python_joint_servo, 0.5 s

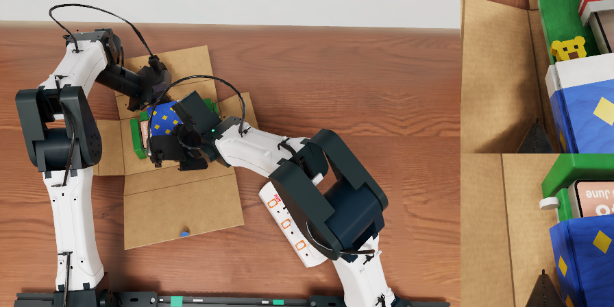R joints 44 125 81 -12 -20 -55, 340 144 37, 14 59 -79, 93 18 31, 0. L joints 4 152 127 -72 46 94, 489 178 33, -1 -71 -70, -100 -3 4, 0. Camera 43 1 750, 39 1 -92, 2 -100 -1
right.servo_j([0.770, 2.186, 1.422, -0.214, -0.351, -0.953])
right.gripper.move(0.000)
left.servo_j([0.069, 2.652, 2.217, -1.249, 0.799, 1.646])
left.gripper.move(0.000)

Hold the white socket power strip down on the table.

right.servo_j([0.777, 2.177, 1.412, -0.220, -0.367, -0.934])
left.servo_j([0.072, 2.630, 2.199, -1.224, 0.811, 1.651])
